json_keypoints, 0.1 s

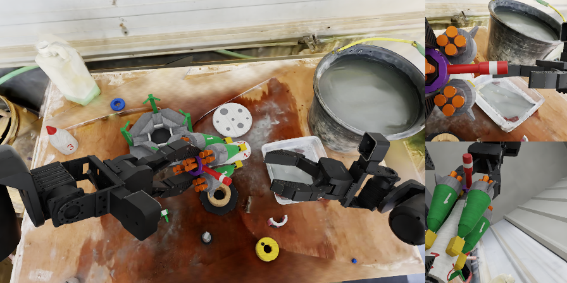R 353 -135 195, 16 98 13, 84 -7 -54, 90. L 359 17 247, 43 -70 -57, -62 23 -75, 48. Camera 155 -5 761, 44 -3 -90, -7 -100 0
{"right": {"points": [333.6, -252.6, 179.7, 306.6, -131.4, 224.4, 398.9, -138.8, 165.4]}, "left": {"points": [307.9, 101.4, 315.1, 338.1, 25.0, 221.2, 380.5, 9.5, 272.2]}}

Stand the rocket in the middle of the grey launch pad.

{"right": {"points": [333.7, -252.6, 180.0, 306.4, -131.3, 224.6, 399.2, -138.8, 165.5]}, "left": {"points": [305.4, 119.3, 293.9, 353.1, 27.9, 231.3, 365.6, 23.8, 251.6]}}
